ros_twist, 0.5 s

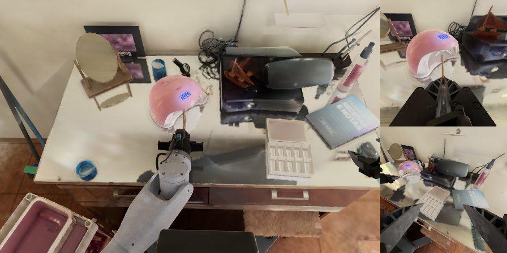R 355 -394 229, 74 30 -59, 39 -92 2, 82. L 508 75 39, 89 -1 -45, -2 -100 -1, 3. Camera 13 5 860, 53 5 -84, 3 -100 -4

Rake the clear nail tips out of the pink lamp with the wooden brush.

right_twist: {linear: {x: 0.000, y: 0.000, z: 0.000}, angular: {x: 0.00, y: 0.00, z: 0.00}}
right_gripper: {position: 0.082}
left_twist: {linear: {x: 0.030, y: 0.037, z: -0.016}, angular: {x: 0.00, y: -0.02, z: 0.70}}
left_gripper: {position: 0.000}
